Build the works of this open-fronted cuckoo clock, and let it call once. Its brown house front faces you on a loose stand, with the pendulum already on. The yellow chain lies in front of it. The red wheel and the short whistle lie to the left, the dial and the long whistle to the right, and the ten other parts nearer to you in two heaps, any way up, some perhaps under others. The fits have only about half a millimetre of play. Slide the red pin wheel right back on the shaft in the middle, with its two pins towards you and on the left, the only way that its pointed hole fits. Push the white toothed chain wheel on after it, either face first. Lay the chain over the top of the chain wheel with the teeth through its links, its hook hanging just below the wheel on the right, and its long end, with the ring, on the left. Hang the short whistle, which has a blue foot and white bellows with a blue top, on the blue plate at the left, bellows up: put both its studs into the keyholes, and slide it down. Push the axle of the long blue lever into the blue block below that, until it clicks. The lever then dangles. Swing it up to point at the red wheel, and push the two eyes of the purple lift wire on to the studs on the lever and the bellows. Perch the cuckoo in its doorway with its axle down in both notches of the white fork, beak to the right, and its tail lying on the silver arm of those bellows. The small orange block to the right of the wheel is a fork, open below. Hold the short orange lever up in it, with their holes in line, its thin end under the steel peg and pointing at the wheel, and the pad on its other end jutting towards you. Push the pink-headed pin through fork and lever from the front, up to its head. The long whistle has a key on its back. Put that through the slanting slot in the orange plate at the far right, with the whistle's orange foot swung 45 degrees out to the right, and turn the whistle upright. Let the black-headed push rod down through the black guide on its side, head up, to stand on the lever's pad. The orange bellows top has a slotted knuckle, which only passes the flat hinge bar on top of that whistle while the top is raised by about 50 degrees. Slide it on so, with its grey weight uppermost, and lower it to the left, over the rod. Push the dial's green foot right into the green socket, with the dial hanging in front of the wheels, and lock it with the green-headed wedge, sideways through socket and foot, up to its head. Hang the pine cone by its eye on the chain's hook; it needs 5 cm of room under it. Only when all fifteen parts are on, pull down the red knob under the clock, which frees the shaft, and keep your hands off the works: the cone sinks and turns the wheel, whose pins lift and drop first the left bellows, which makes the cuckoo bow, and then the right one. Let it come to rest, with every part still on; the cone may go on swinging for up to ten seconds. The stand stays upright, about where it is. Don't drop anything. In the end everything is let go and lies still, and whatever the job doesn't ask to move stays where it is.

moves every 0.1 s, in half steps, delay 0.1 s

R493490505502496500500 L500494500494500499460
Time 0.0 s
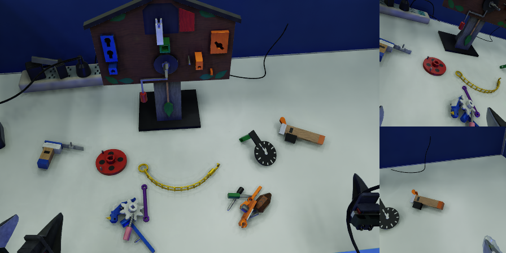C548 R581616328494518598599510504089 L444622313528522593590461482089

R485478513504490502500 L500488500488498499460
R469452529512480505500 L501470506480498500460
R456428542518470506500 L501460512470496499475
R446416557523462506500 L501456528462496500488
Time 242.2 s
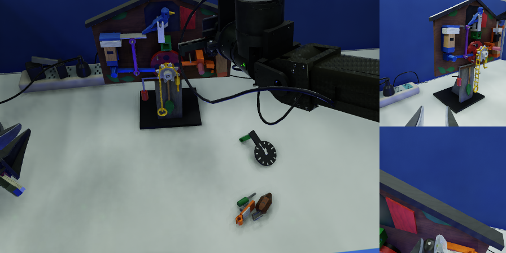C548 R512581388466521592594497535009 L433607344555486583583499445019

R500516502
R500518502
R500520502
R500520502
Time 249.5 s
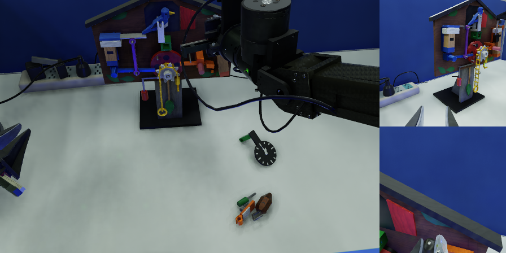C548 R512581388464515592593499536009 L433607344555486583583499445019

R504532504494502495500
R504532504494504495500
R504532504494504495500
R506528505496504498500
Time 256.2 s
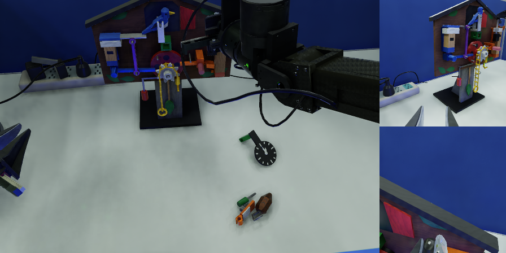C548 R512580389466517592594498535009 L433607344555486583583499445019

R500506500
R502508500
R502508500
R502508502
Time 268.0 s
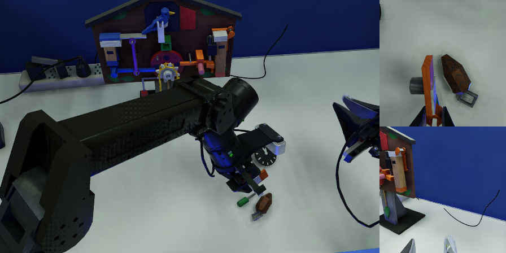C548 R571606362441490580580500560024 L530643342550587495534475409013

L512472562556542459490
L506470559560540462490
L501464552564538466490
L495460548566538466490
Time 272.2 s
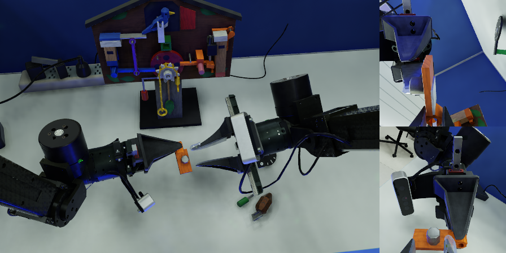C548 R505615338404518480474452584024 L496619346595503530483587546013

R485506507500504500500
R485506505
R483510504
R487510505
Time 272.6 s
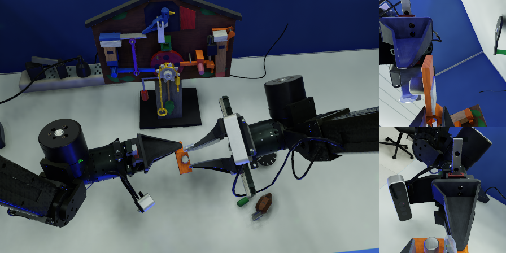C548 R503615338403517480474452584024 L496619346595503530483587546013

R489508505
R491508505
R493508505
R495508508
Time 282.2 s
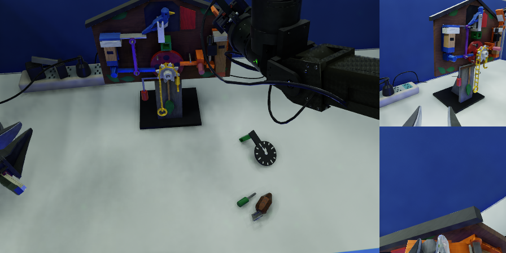C548 R519578390472516595564577506012 L433607345555486583583499445022

R502504502
R502504502
R502504500
R500506500
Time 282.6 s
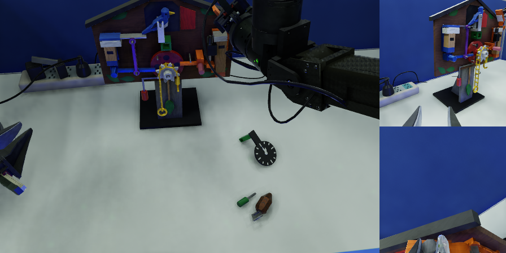C548 R519578391472516595563577506012 L433607345555486583583499445022

R500506498
R498508498
R500508498
R500508498
R500508498
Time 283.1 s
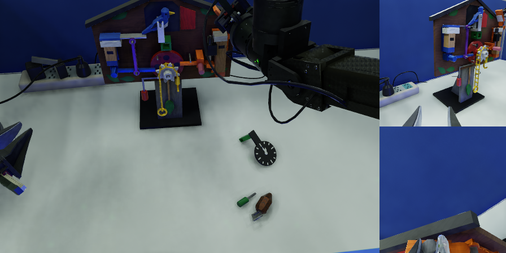C548 R520579391472516595563577506012 L433607345555486583583499445022

R500506498
R502504500
R504506500
R504506500
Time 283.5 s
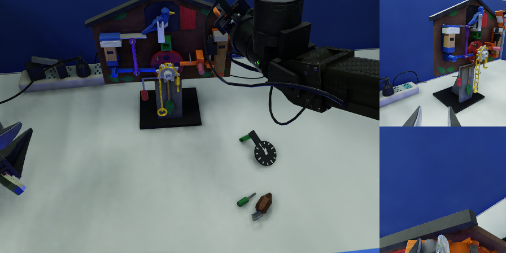C548 R520579391471515595563577507012 L433607345555486583583499445022

R504508500
R504508498
R506510499
R506510501
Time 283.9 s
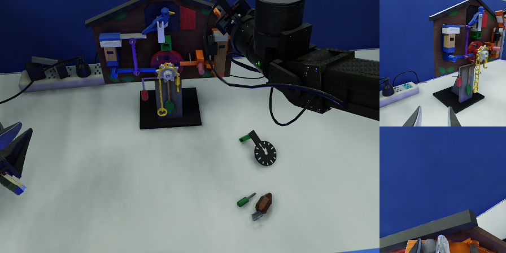C548 R520580391471515595563577507012 L433607345555486583583499445022

R504508500
R500504498
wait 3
R502502498
R502502498
R502504500
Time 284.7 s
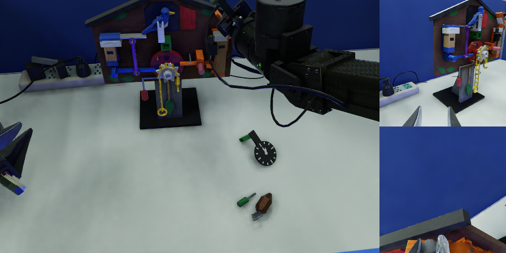C548 R520581391472516595563577506012 L433607345555486583583499445022

R504504500
R504504498
R504502498
hold
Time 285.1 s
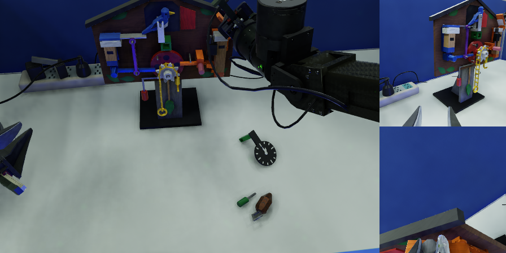C548 R521581391472516595564577506012 L433607345555486583583499445022

R504500500502500500490
hold
hold
hold
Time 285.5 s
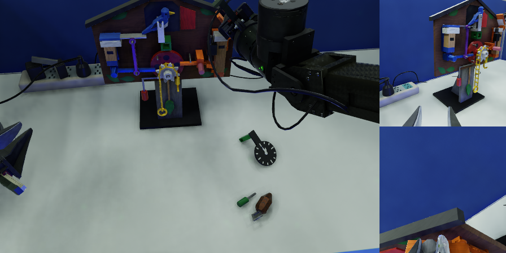C548 R521581391472515595563577506012 L433607345555486583583499445022

hold
hold
hold
hold
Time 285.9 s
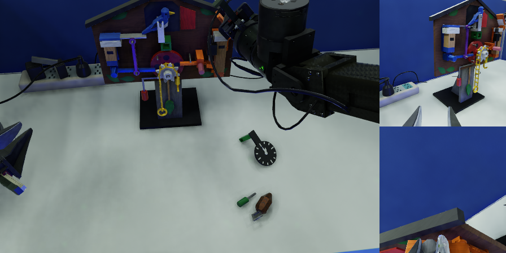C548 R521581391471515595563577507012 L433607345555486583583499445022

R500500500500502496490
R500502500501502494490
R498502500501502486490
R496502500502502478490
R494504499501504472490
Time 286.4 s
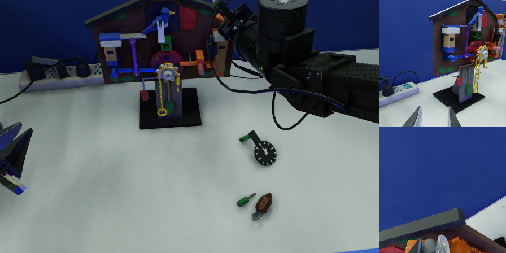C548 R521581390472516595569572508012 L433607345555486583583499445022

R492504501503504468490
R492506501504504464490
R492506501504502464490
R492506501504502462490
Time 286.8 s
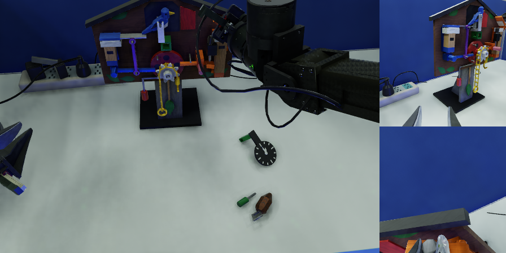C548 R519582390477520595582556509012 L433607345555486583583499445022

R492506501504502462490
R494506501504504462490
R492506501504502464490
R494508501504502462490
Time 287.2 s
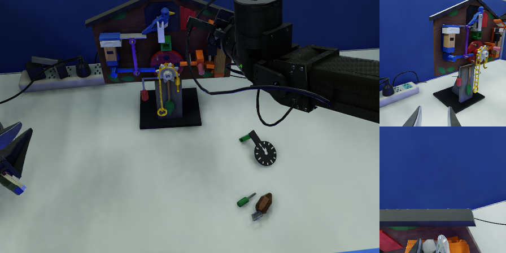C548 R517583390481522596593536510012 L433607345555486583583499445022

R494508501504502462490
R494506501503504466490
R494506501503504470490
R496504502502502478490
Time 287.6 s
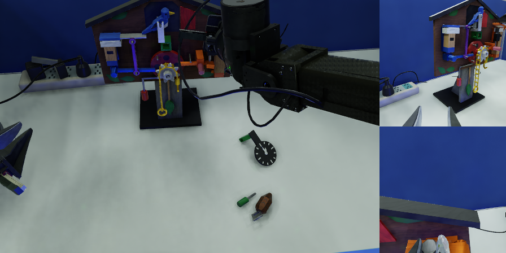C548 R516584390487523596598515510012 L433607345555486583583499445022

R498502502502502484490
R498502502501502492490
hold
hold
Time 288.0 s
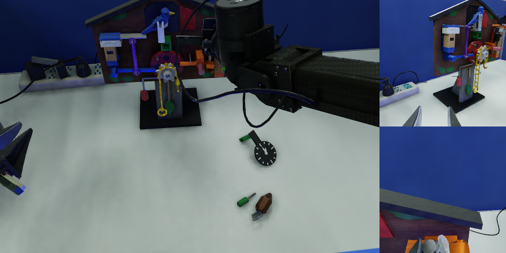C548 R515584390488524596599508510012 L433607345555486583583499445022

hold
R500500502500502500514
R500500500500500500508
hold
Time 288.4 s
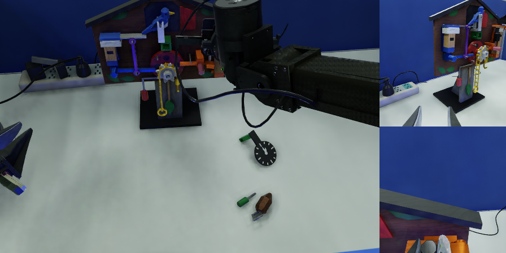C548 R516584390489524597599507509021 L433607345555486583583499445022

hold
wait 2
R498498496
R499498492
R502498482498498500500
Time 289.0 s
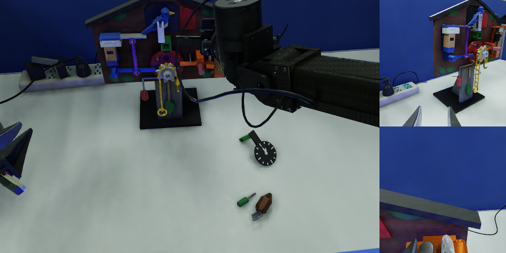C548 R516585390489524596599507509020 L433607345555486583583499445022

R505496472498496498500
R515518471491490489500
R523544476484486478500
R536582486473476467500
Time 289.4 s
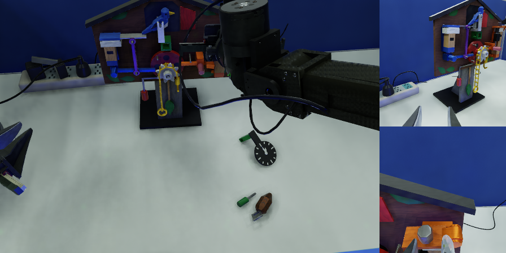C548 R518587385486530594599502514020 L433607345555486583583499445022

R543606490466470460500
R552620483460464462500
R551624471455460465500
R555622455453456471500
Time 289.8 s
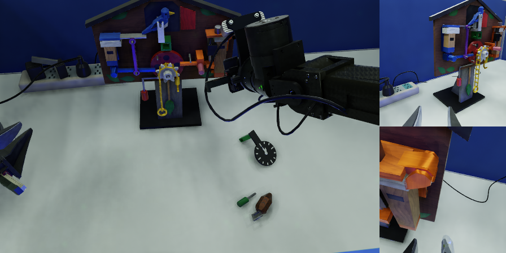C548 R528608384478556580593486535020 L433607345555486583583499445022

R554616445452454479500
R549602435455458487500
R543586430458462496500
R528562441468470499500
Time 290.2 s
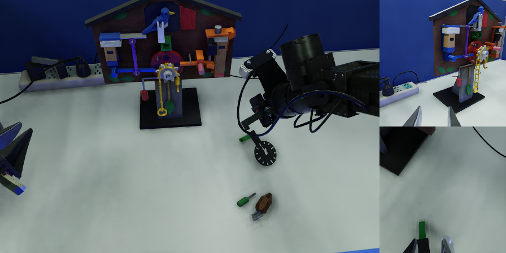C548 R539626374467578554580492560020 L433607345555486583583499445022

R517540455478478502500
R503520472488488503500
R498512484492494503500
R497508490496496502500
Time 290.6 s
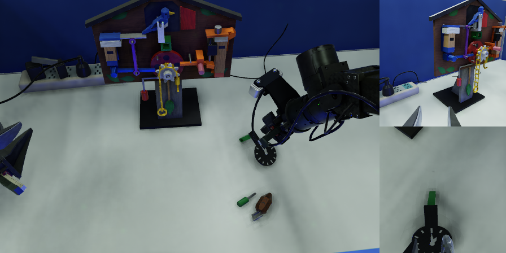C548 R542630370463582544575498567020 L433607345555486583583499445022

R497506492
R497506492
R499506492
R499504494
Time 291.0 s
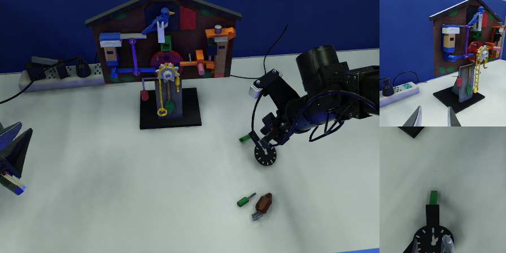C548 R542631370462582544574498567020 L433607345555486583583499445022

R498502496
hold
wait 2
R496508504500500500508
R493514509500500500508
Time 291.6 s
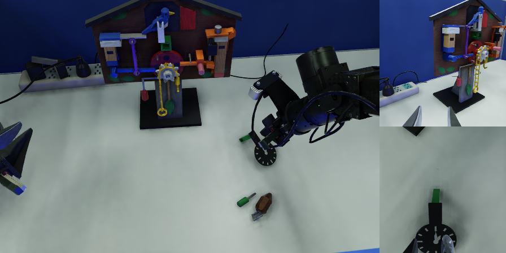C548 R542631369462582543574499568023 L433607345555486583583499445022

R486524517
R484526522
R485520525
R488514523
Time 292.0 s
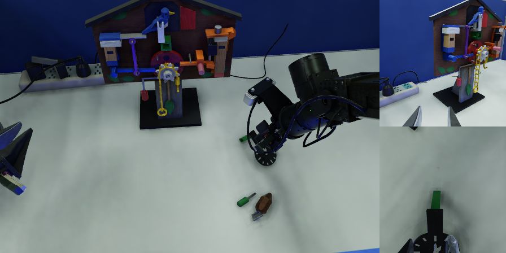C548 R539638371462583541573500568027 L433607345555486583583499445022

R490510519
R492508517
R494506516
R497502514
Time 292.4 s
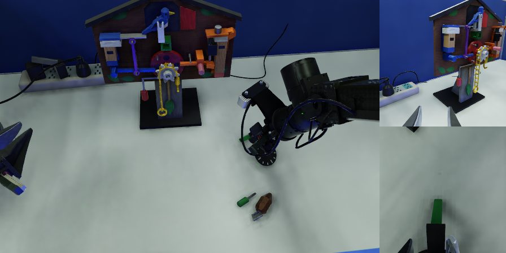C548 R537640373461583541573500569027 L433607345555486583583499445022

R497504514
R494506516
R497504512
R499498510
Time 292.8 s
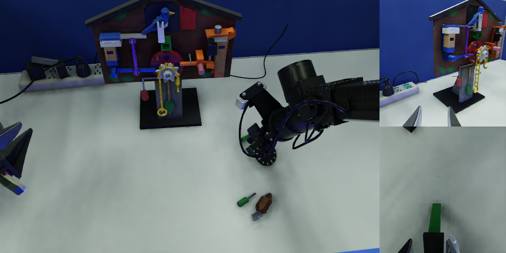C548 R537642374461583541573500569027 L433607345555486583583499445022

R499496510
R499498510
R499496510
R499496508
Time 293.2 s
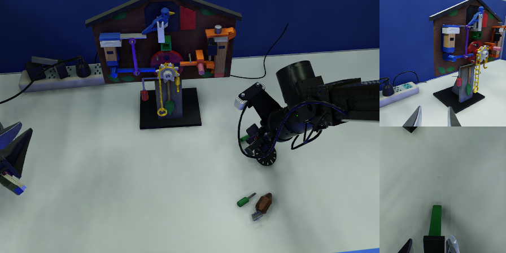C548 R536643374461583541573500569027 L433607345555486583583499445022

R501496508
R501496508
R501496506
hold
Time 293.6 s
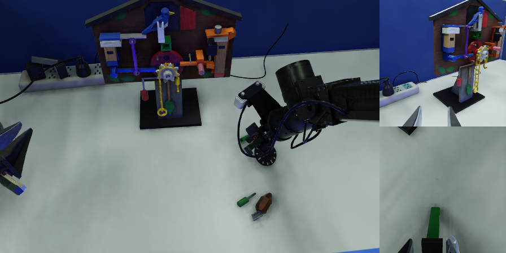C548 R536642375462582542573499568027 L433607345555486583583499445022

hold
hold
R500500500500500500473
R500500500500498500473
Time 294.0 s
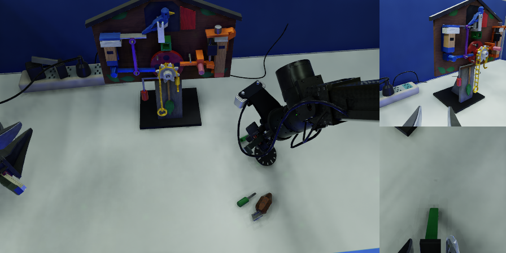C548 R537642375462582543573499568015 L433607345555486583583499445022

R500500500500498500486
R500500500500500500486
R500500500500500500486
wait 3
R500496500
R500494500
R500480500
R500468498
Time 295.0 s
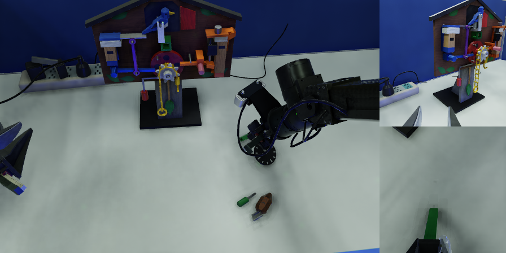C548 R536641375462582542573499568015 L433607345555486583583499445022

R490448495506502499490
R481432492515504495490
R455422487531508493490
R437418486543512492490
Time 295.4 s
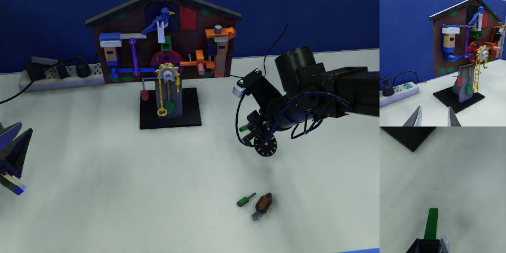C548 R533630374465579551574490566016 L433607345555486583583499445022

R418414494555518497490
R411410503564526504490
R409404501565530517490
R412396497564532527490
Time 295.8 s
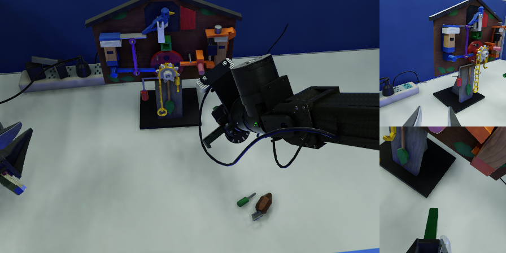C548 R514616370472555579580468551016 L433607345555486583583499445022

R421398488558534538490
R432408479552536545490
R448424481543534551490
R457434488539532556490
